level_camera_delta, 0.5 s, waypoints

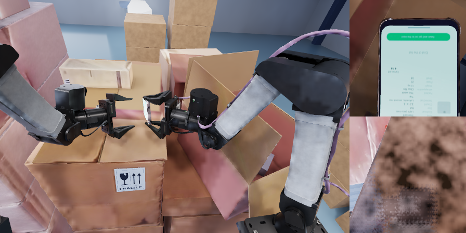R -55 368 461, -92 12 38, 7 99 -15, 88. L -120 399 483, 77 24 59, -11 -86 50, 89. Camera 520, 5 64 77, 100 -8 0

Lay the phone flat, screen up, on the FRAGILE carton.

R500500500500500500460 L503488502504502499501
